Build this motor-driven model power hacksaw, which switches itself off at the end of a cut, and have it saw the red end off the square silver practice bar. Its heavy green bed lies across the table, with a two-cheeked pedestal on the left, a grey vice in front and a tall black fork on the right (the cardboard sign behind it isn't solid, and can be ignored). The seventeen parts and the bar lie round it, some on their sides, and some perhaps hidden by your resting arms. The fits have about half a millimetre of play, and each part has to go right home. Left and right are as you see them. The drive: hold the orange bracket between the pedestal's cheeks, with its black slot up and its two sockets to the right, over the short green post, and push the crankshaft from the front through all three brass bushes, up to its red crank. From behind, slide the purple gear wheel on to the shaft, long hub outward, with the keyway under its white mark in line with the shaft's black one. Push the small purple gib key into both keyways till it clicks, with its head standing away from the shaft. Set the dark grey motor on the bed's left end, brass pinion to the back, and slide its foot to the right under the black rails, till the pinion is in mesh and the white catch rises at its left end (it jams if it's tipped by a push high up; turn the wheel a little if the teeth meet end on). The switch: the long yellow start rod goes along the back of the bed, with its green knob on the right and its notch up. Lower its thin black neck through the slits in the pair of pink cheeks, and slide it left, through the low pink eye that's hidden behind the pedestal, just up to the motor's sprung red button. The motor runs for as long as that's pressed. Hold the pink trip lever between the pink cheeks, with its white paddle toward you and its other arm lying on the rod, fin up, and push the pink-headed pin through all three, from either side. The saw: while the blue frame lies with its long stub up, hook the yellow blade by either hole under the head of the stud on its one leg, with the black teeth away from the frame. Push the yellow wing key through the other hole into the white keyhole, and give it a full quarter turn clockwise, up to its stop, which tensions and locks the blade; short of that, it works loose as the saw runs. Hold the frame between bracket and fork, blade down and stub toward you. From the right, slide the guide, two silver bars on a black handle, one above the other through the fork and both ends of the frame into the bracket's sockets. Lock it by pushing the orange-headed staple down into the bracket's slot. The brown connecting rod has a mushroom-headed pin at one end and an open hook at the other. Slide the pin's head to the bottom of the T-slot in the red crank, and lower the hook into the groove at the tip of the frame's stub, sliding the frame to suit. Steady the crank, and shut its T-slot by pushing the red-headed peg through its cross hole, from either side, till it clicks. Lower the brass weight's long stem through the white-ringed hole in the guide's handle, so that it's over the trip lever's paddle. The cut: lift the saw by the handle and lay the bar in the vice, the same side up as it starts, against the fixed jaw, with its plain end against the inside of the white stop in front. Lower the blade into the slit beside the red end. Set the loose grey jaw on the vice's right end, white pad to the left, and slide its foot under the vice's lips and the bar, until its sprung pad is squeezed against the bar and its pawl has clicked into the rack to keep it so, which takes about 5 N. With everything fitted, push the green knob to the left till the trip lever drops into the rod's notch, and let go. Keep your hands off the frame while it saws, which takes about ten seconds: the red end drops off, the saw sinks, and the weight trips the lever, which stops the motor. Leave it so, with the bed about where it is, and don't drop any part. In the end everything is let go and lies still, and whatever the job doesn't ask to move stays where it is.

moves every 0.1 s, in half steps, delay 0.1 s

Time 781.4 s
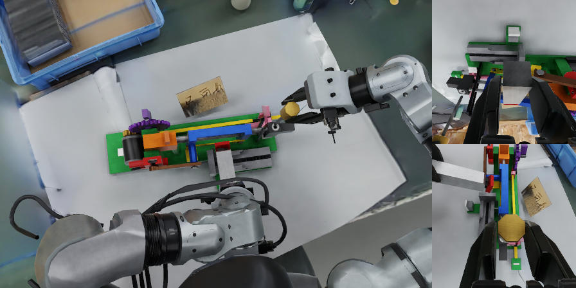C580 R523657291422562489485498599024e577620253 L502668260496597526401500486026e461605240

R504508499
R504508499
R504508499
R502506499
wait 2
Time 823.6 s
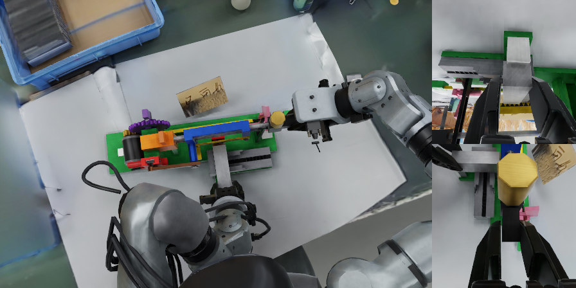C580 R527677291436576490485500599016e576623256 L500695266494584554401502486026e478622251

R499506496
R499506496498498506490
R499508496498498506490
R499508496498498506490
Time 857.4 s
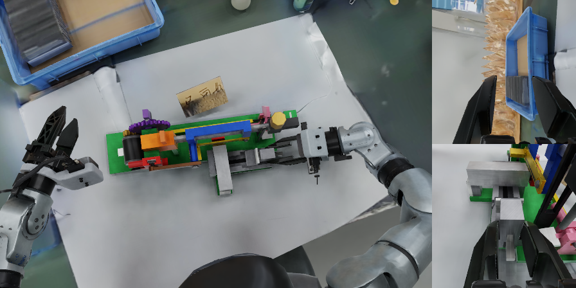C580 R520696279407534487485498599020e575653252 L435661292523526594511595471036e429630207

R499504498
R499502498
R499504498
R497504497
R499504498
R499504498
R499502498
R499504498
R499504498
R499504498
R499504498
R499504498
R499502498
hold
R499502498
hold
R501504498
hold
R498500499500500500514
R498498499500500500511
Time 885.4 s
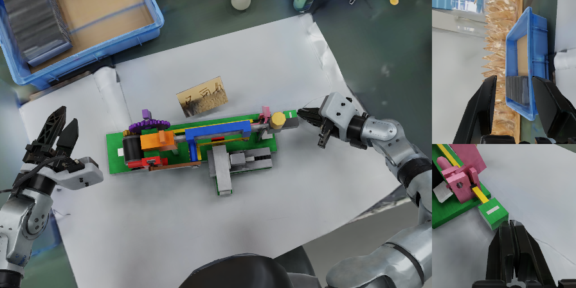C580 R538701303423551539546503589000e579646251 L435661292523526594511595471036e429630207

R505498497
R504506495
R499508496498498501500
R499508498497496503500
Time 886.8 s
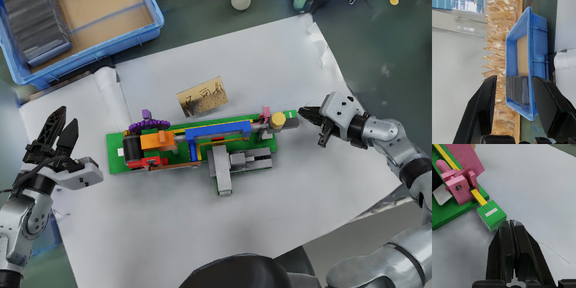C580 R538700303424551540547502588000e579645251 L435661292523526594511595471036e429630207

R499508498498496501500
R499508498
hold
hold
hold
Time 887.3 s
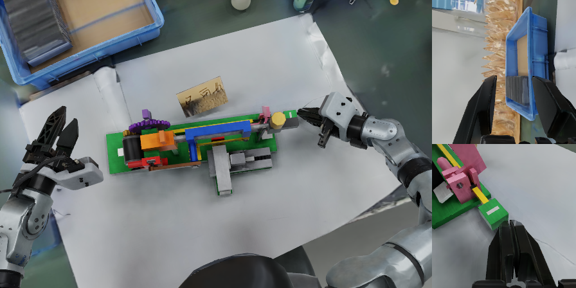C580 R538701303423551538546503589000e579646251 L435661292523526594511595471036e429630207

hold
R496500499
R494500498
R492500498
R492502498
R492502498
R491502495
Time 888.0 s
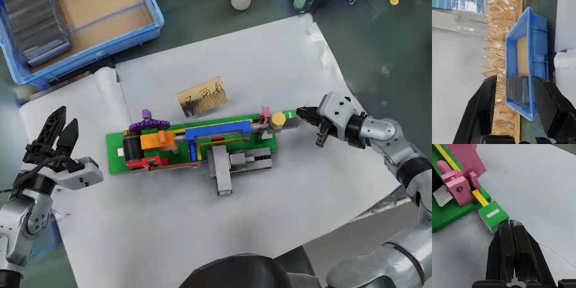C580 R537701304423551539547503588000e579646251 L435661292523526594511595471036e429630207

R487502494
R485502494
R483500493
R480500490
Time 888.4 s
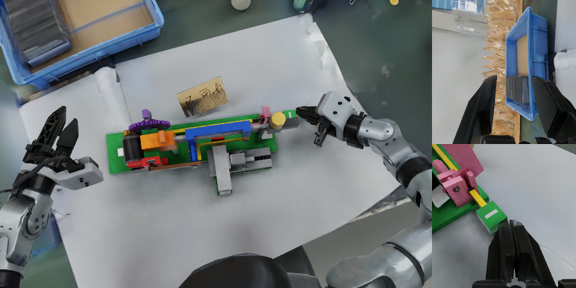C580 R537701304425552541549502587000e579646251 L435661292523526594511595471036e429630207

R478500490499494504500
R476498489499494504500
R476498491499494504500
R474498490499494504500
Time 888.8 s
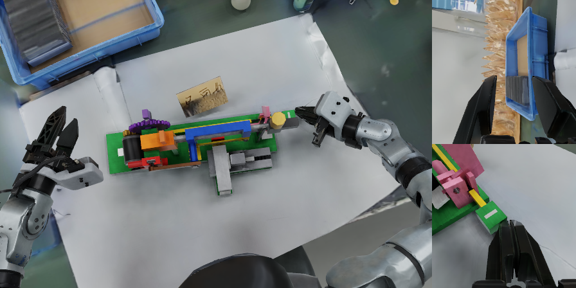C580 R536701304425552541549502587000e579646251 L435661292523526594511595471036e429630207

R472498490499494504500
R480500490
R480502490
R476500489499494504500
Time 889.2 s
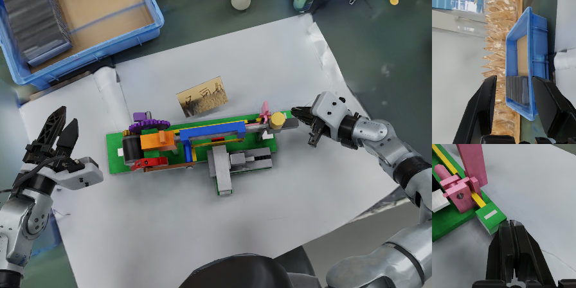C580 R534701304425552541549502587000e578646251 L435661292523526594511595471036e429630207

R474500488499494504500
R472498488499492504500
R472498488498492506500
R473496486498490506500
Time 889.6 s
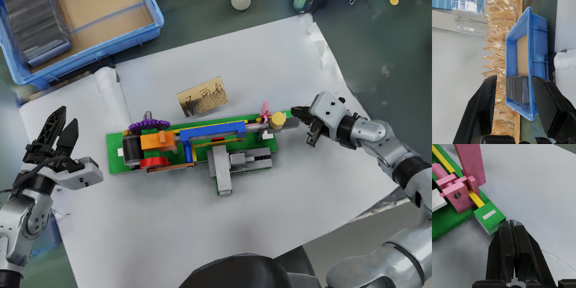C580 R534701304426553542550501586000e578646251 L435661292523526594511595471036e429630207

R473496486498490506500
R473496486498490506500
R473496486500492506500
R473496486500490508500
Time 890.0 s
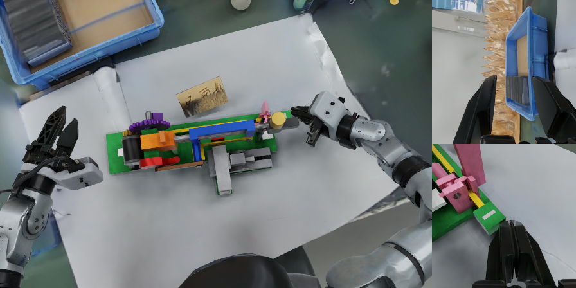C580 R534701304427553542550501586000e578645251 L435661292523526594511595471036e429630207

R473496486500490508500
R473496484498490508500
R475496485498490506500
R473496484498490506500
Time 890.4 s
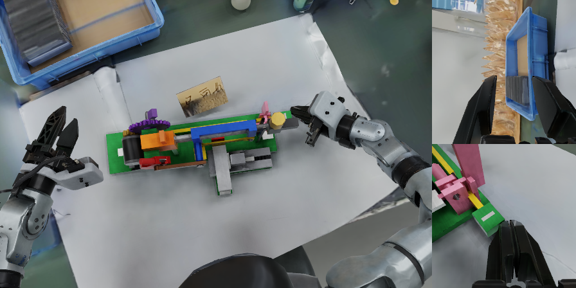C580 R534701304426553542550501586000e578646251 L435661292523526594511595471036e429630207

R473496484498490506500
R473496484498490506500
R473496484498490506500
R475496485498490508500
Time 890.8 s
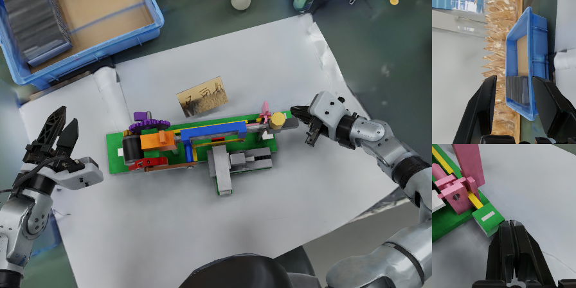C580 R534701304427553543551501586000e578646251 L435661292523526594511595471036e429630207

R473496484498490508500
R473496484498490508500
R473496484498490506500
R473496484498490506500
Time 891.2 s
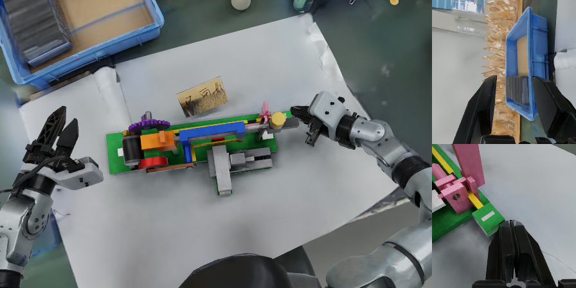C580 R534701304427553543551501586000e578646251 L435661292523526594511595471036e429630207

R473496484498490508500
R473496484498490508500
R487494488498492506500
R498492491498492506500
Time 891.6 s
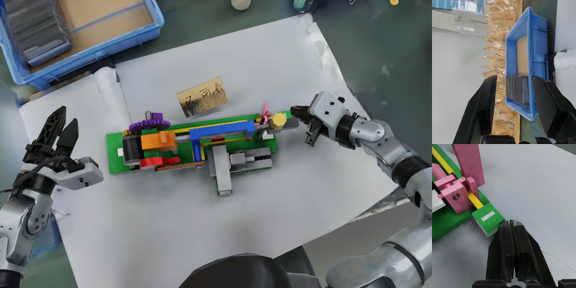C580 R534701304427553543551501586000e578645251 L435661292523526594511595471036e429630207

R508492494499494504500
R515492500
R522494504500502500500
R524494509
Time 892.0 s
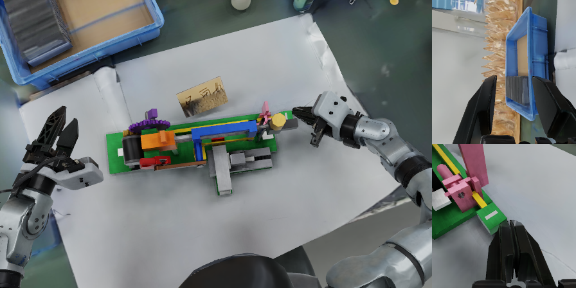C580 R535700304424552540548502588000e579645251 L435661292523526594511595471036e429630207

R525496507501504498500
R521498506
R524466503
R534436504
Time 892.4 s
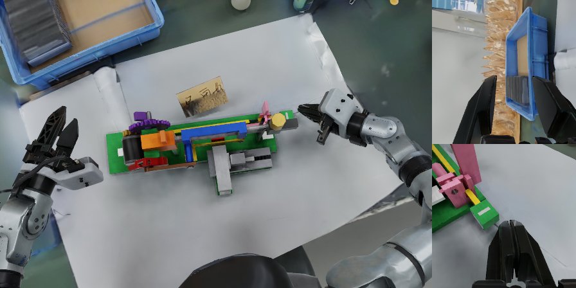C580 R538699305425552541548501588000e579644251 L435661292523526594511595471036e429630207

R525450501
R505480497
hold
hold
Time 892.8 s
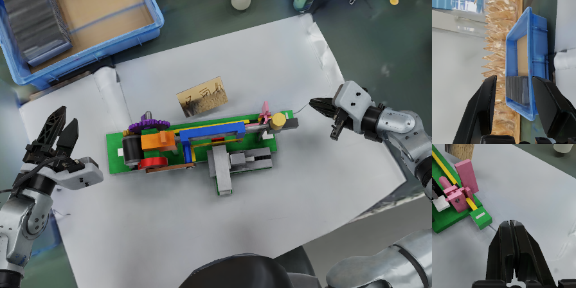C580 R542691306425552541549501587000e581639250 L435661292523526594511595471036e429630207

hold
hold
hold
hold
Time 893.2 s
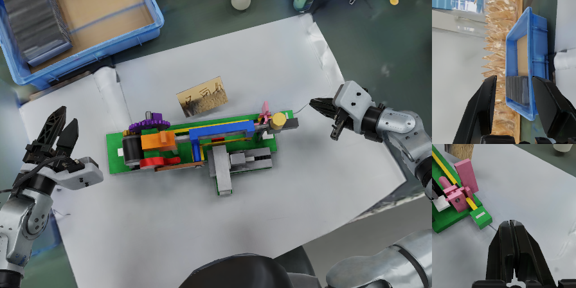C580 R542691305425552541549501587000e581639250 L435661292523526594511595471036e429630207

hold
R501500498500500500535
R500500500500500500535
R500500500500500500524
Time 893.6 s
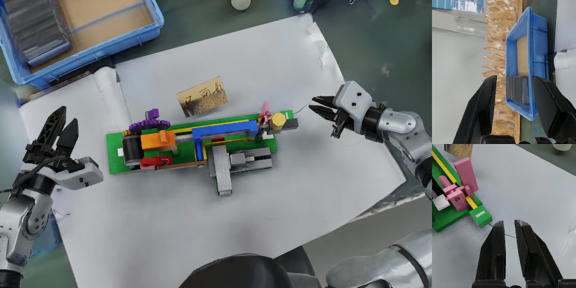C580 R542691305426552541549501587019e581638250 L435661292523526594511595471036e429630207

R499500502502500501506
hold
hold
hold
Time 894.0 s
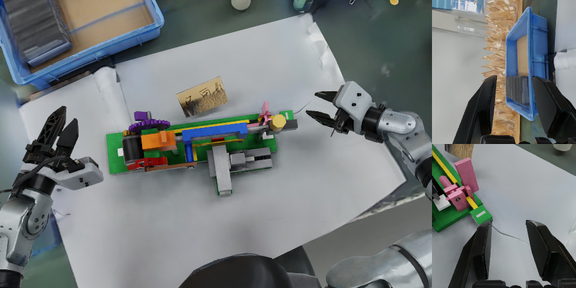C580 R542691305425552541549501587034e581638250 L435661292523526594511595471036e429630207

hold
hold
hold
hold
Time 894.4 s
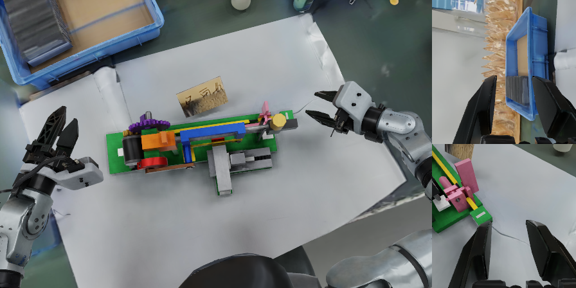C580 R542691305425552541549501587034e581639250 L435661292523526594511595471036e429630207

hold
hold
hold
hold
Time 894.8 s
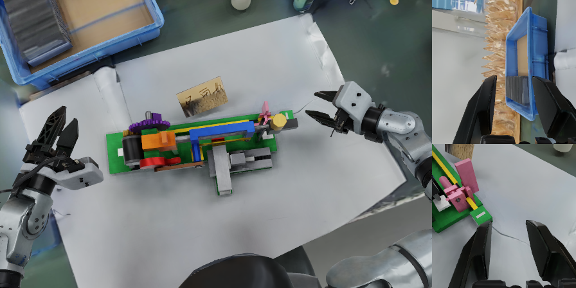C580 R542691305425552541549501587034e581639250 L435661292523526594511595471036e429630207

hold
hold
hold
hold
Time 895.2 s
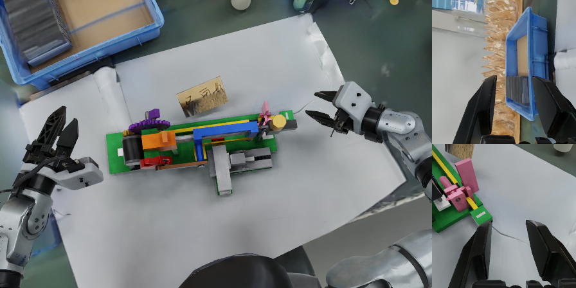C580 R542691305425552541549501587034e581639250 L435661292523526594511595471036e429630207

hold
hold
hold
hold
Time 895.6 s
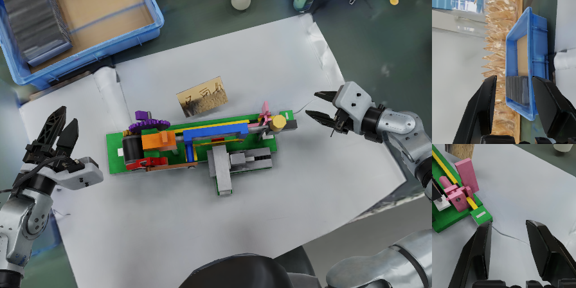C580 R542691305425552541549501587034e581639250 L435661292523526594511595471036e429630207

hold
hold
hold
hold
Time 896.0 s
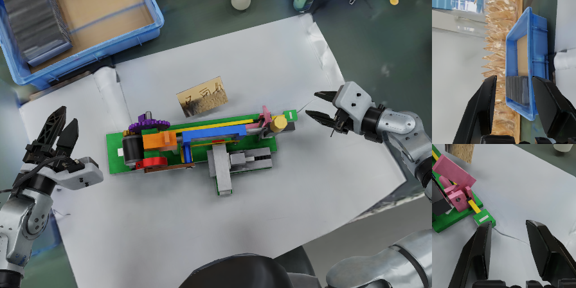C580 R542691305425552541549501587034e581639250 L435661292523526594511595471036e429630207

hold
hold
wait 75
R497482516498496506500
R494466534499492510500
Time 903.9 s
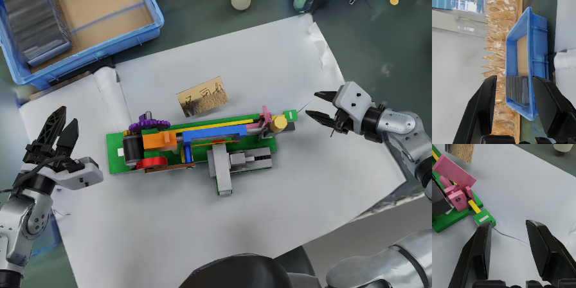C580 R542691305425552541548501588034e581639250 L435661292523526594511595471036e429630207

R496452551501490513500
R497450553501490513500
R502450552499490512500
R502450551499490512500
